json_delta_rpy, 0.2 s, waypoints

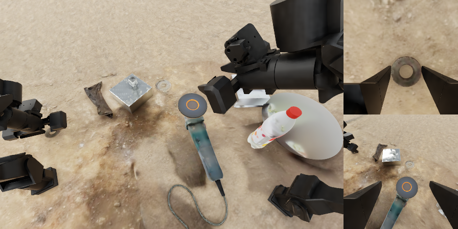R 232 -120 287, 50 58 -65, 76 -65 0, 86. L 176 446 21, 22 7 -97, 33 -94 0, 52. Camera -36 -37 559, 51 4 -86, 7 -100 0

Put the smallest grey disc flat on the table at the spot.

{"right": {"position": {"x": 0.0, "y": 0.0, "z": 0.1}}, "left": {"position": {"x": -0.5, "y": 0.2, "z": -5.1}, "rotation": {"roll": -0.1, "pitch": 0.1, "yaw": 0.1}, "grip": 0.53}}
